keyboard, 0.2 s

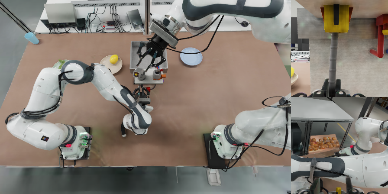R -19 484 331, -58 51 -63, -81 -33 48, 40. L -38 810 400, -2 -3 100, 100 0 2, 9. Camera 937, -1 94 35, 100 1 0

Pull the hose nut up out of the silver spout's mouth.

R> x1 L> r5 x8
